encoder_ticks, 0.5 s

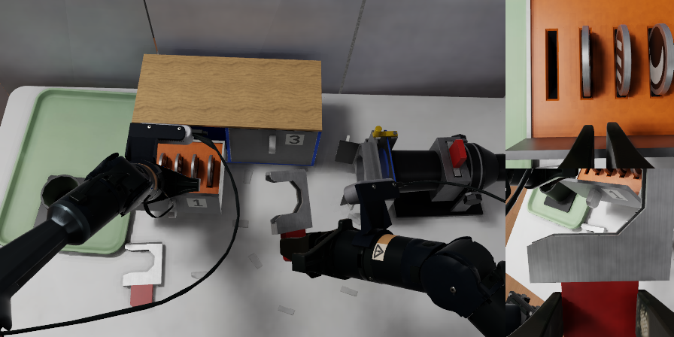R joints 37 61 -51 29 40 9, 199 -62 296, 32 70 -64, 37 -71 -60, 40. L joints -28 92 -60 19 41 -39, 345 168 169, 44 -1 -90, -3 -100 0, 7. Camera -17 -7 956, 44 1 -90, 3 -100 0
2471,2744,1473,2374,2507,2147,40,1729,3089,1369,2263,2513,1603,7

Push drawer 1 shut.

2471,2744,1473,2374,2507,2147,0,1637,3092,1505,2278,2460,1470,0
